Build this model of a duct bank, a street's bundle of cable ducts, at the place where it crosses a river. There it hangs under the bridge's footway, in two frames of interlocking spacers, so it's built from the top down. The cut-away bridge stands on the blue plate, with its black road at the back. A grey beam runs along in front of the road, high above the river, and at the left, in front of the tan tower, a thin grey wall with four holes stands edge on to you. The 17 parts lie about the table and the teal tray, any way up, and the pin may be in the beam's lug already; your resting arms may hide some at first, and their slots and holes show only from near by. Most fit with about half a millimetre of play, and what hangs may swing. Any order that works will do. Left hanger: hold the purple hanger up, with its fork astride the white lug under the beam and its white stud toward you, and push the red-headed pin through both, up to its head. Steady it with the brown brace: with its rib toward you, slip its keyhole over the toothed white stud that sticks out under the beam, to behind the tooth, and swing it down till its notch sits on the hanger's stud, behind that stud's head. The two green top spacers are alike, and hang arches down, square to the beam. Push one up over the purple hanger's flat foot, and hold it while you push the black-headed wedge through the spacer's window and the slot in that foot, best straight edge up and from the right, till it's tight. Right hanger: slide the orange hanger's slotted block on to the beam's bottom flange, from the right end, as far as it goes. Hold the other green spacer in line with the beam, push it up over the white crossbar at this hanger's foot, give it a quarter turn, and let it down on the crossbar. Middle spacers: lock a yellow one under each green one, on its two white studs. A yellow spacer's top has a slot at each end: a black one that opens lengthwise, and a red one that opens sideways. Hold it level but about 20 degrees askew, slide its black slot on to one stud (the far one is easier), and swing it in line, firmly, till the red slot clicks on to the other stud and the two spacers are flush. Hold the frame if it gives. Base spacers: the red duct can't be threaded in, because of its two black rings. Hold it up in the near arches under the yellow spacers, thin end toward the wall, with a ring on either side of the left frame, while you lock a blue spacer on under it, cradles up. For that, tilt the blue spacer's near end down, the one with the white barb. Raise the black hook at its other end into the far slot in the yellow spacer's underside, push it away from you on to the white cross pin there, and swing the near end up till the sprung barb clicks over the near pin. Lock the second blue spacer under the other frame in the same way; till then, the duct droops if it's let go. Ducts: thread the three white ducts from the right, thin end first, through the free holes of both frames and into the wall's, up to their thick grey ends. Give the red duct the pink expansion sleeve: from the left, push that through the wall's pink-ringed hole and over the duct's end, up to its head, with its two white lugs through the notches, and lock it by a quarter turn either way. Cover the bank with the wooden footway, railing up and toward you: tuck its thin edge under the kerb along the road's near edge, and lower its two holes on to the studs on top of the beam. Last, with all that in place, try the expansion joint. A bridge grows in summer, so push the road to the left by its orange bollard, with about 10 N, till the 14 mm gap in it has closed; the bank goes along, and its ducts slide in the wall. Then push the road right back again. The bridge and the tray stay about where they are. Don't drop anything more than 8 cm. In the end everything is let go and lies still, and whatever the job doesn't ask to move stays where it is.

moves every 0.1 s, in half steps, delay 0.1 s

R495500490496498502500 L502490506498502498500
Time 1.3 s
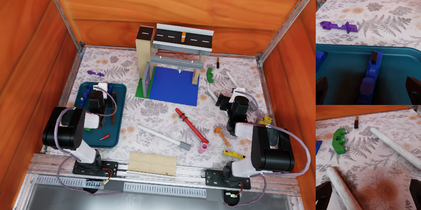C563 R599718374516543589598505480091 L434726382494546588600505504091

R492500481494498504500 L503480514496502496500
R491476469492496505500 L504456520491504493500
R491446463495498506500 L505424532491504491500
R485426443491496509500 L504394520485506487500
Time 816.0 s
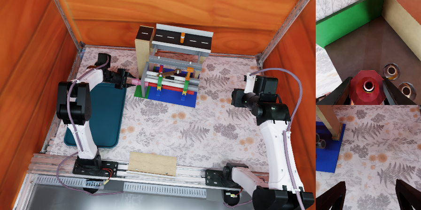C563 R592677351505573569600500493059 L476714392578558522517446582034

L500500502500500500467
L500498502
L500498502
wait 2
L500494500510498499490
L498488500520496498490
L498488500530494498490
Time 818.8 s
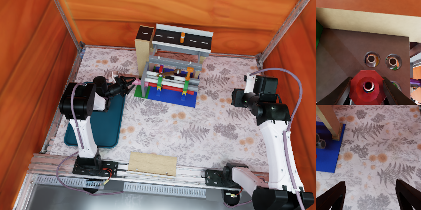C563 R592677351505573569600500493059 L476713393584508554502401510034

L492500497518494497490
L492500497512494499490
L492500497510494501490
L492500497508494501490
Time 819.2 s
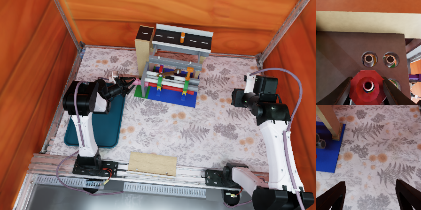C563 R592677351505573569600500493059 L476713393584502554500400503034

L492500497506494502490
L494500496504494500490
L494500496
L498500496
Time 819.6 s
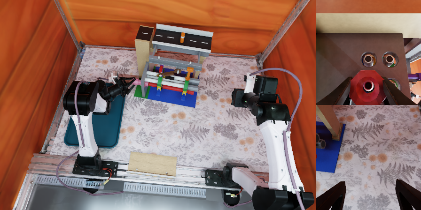C563 R592677351505573569600500493059 L476712393583500555500400500034

hold
hold
hold
hold
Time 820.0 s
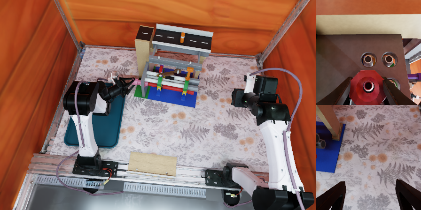C563 R592677351505573569600500493059 L475712393583500556500400500034

L504506496496500500490
L505512494494496500490
L505512494494496500490
L509512493494498500490
L514512495492500499490
L520512494492500499490
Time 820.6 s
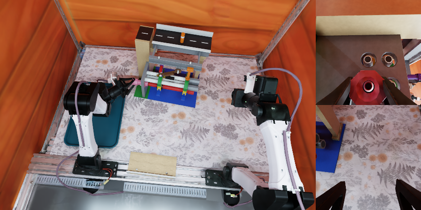C563 R592677351505573569600500493059 L475712392581499559500400499034

L522512494492500499490
L522512494492500499490
L520512494492500499490
L520510494494502498490
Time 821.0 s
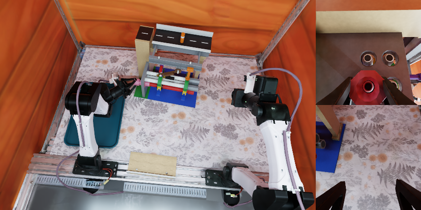C563 R592677351505573569600500493059 L477712392581499559500400499034

L520508496494502498490
L522506496
L522504496496502498490
L520502498
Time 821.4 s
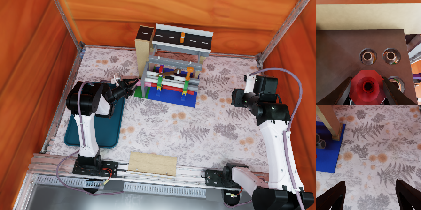C563 R592677351505573569600500493059 L480712391581499559499400499034

L518500499498504498490
L514500499
L510500499
L510500501
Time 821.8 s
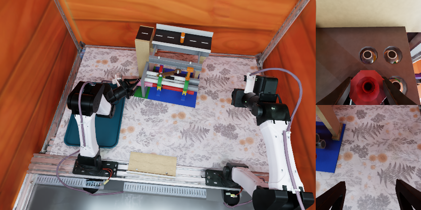C563 R592677351505573569600500493059 L481712391581499559499400499034

L512500499
L510500499
L510500501
L510500501
L510500501
L508500501
L500500500500500500490
hold
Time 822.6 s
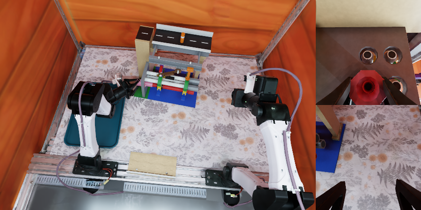C563 R592677351505573569600500493059 L481712391581499559499400499034

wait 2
L504498496492504503490
L507496491484508505490
L510490495472508506490
L510484501465508509490
L510486501461508509490
L510484499461508509490
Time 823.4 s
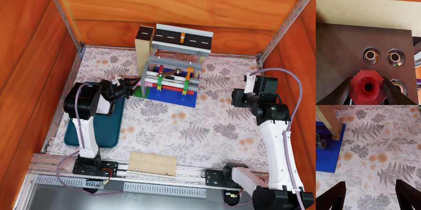C563 R592677351505573569600500493059 L481713391581506558501400509034

L506484504461506509490
L504486506459502511490
L504484506459500511490
L504484504457500512490
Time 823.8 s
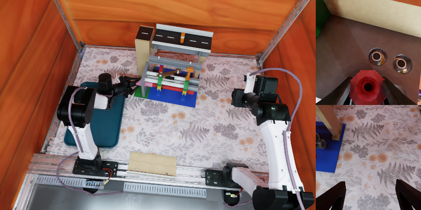C563 R592677351505573569600500493059 L481713391582523553506406532034

L504484502459500511490
L506482500459500511490
L506488500461500509490
L506494498463500509490
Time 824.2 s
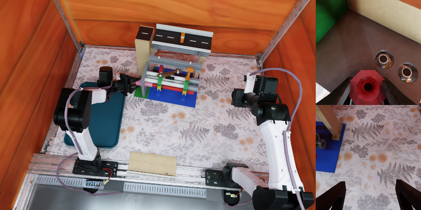C563 R592677351505573569600500493059 L481713391581537546509415551034

L506496498469500509490
L504496498467498509490
L504496498465498511490
L504496498461500511490
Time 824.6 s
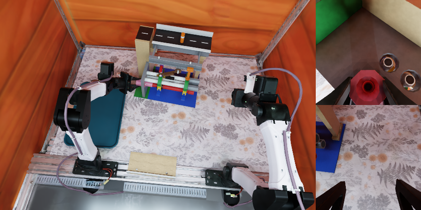C563 R592677351505573569600500493059 L481713391579548539513426566034

L504496498459500509490
L504496496459500509490
L504494496459500509490
L504494496459500511490
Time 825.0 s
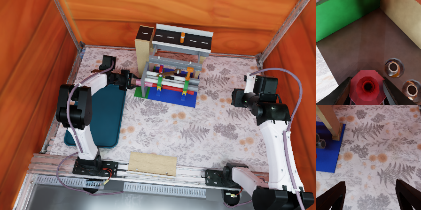C563 R592677351505573569600500493059 L481714391576560526516445582034

L504494494459500509490
L504492494461500509490
L504492494461500509490
L504494494458500507490
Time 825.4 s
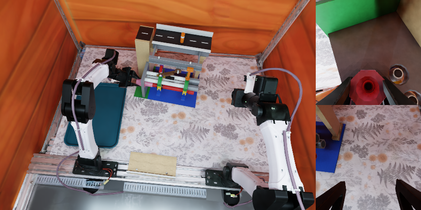C563 R592677351505573569600500493059 L481714390572568511519465592034

L503496492458498507490
L503496492458498507490
L504498494458498507490
L504498494462498507490
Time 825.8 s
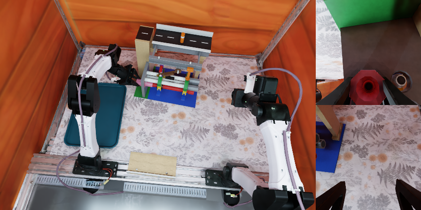C563 R592677351505573569600500493059 L481714390569572496520486597034

L504500494466498505490
L504500496478498502490
L504500496486498501490
L504500498494498498490
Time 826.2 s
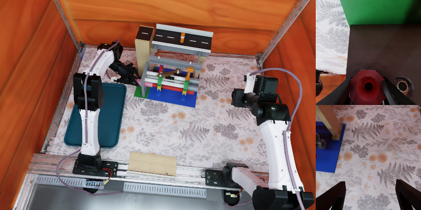C563 R592677351505573569600500493059 L481714390567573486521500598034

L504500498494498498490
L504500498494496498490
L504500498494498498490
L504500498
hold
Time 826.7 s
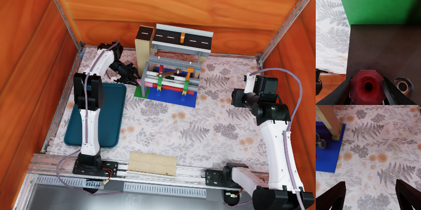C563 R592677351505573569600500493059 L481714390567573485520501598034

L504500498
hold
R487504493500494502494 L501486486494498495490
R475508486500486504494 L498472472489498493490
R453528460496474504491 L498474472489498493531
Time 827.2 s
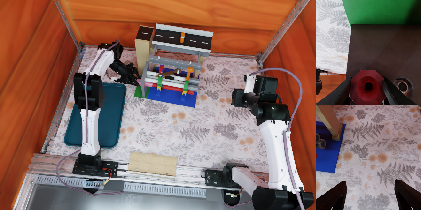C563 R592677351505573569600500493055 L481714390567573485520501598034

R434548433492464505494 L498474472489498493532
R410562409494450502491 L498474472489498493528
R397568394494442502494 L496474474489498493500
R388574385494434502500 L494474474489498493500
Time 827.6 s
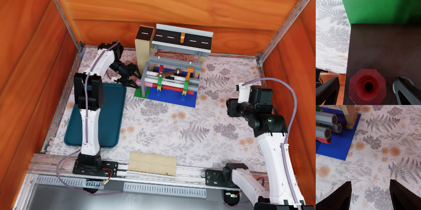C563 R582683342492573568599502510044 L481714390567573485520502598064

R388576383494432500500 L492474477491498493500
R391574390498434500500 L477468488496498498500
R395570398502440498500 L462462503500500502500
R397570398502442498500 L453452512
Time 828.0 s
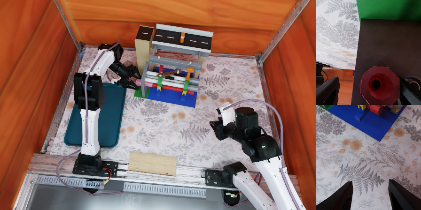C563 R563692324466571561589502546043 L481712387568570481520508598064

R402570402500448498500 L447446518508500503500
R406574407500454498500 L460472507
R407574415500458498500 L472496500
R405568419504460502500 L484510499498504504500
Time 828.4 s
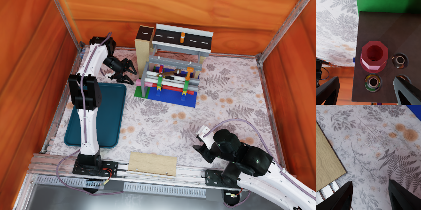C563 R544705303445573540561502579043 L476703389569571484518504598064

R400560424506462505500 L486512505
R393556420505458508500 L487512509
R387550415503454512500 L487512511
R392534427503460518500 L489516511
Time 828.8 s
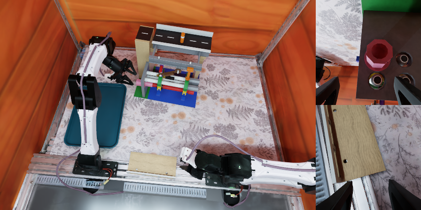C563 R530717286439576521533500594043 L475702388569570483519505598064

R398522436504464520500 L491520507
R420504454502474522500 L494516502
R437494467502480522500 L496508500498500504500
R460490481501488518500
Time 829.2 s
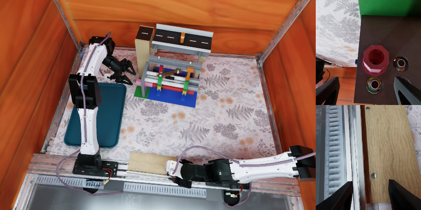C563 R518724277434575511517500599043 L474704389568571483520505598064

R479496488503492510500
R491502493502494506500
R498506494
R500508496
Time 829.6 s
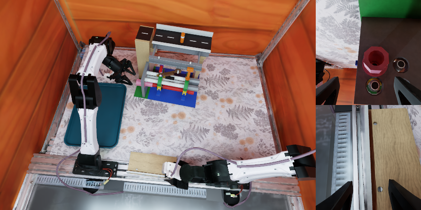C563 R514722275430571509514501599043 L474705389568572483520505598064

R502510496
R500508496
R500506498
hold
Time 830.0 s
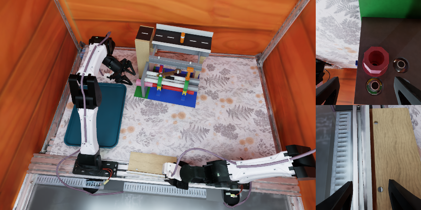C563 R514723275429570509513500599043 L474705389567572483520505598064

hold
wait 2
R498502502
R496504504
R492508505498502500500
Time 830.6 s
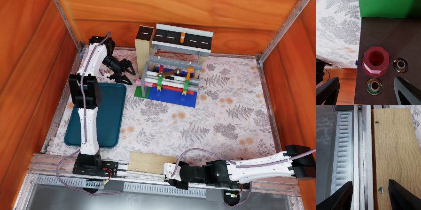C563 R514723275429570509512500599043 L474705389567572483520505598064

R488508505
R486510505
R484508505
R483506507498502502500
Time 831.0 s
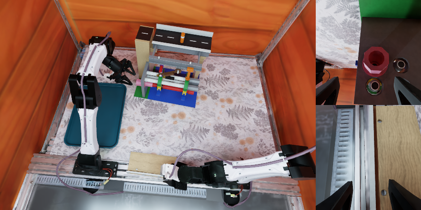C563 R512725274430571508511500599043 L474705389567572483519505598064

R483506507
R485504509496502504500
R485502507
R487502509
